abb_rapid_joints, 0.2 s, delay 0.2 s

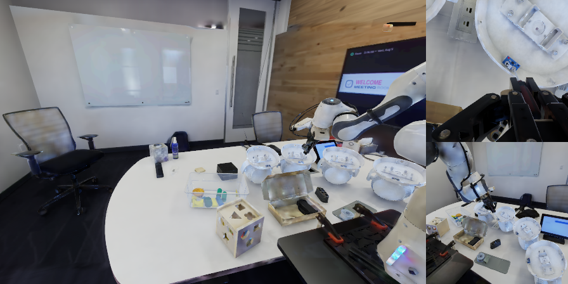R joints -83 44 63 -126 -90 146 -152, 582 -187 263, 38 -18 -91, 21 -94 28, 14. Camera -150 634 655, 89 -29 -35, -29 -96 3
MoveAbsJ [-83.0,43.5,63.4,-126.5,-89.7,146.4,-151.9], vmax, fine, tool0;
g_MoveTo 13.7;

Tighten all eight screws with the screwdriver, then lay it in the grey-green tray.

MoveAbsJ [-83.9,43.8,64.1,-127.1,-89.1,146.9,-156.6], vmax, fine, tool0;
g_MoveTo 0.0;
